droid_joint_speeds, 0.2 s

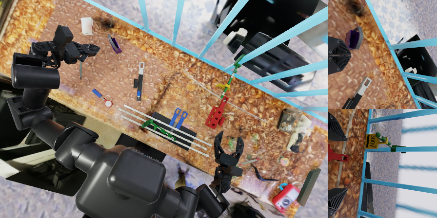R joints 35 -3 -43 -163 -20 52 35, 352 -327 202, 92 18 -35, 21 -98 5, 85. L joints 19 57 55 -140 17 88 -69, 361 444 230, 57 -26 -78, -45 -89 -3, 0. Camera 295 32 996, -1 -1 -100, 52 -86 0

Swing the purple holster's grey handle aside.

[0.14, -0.11, 0.34, 0.06, -0.05, -0.22, -0.46, 0.18, -0.15, 0.14, -0.22, 0.12, 0.04, 0.02, 0.08, 1.00]
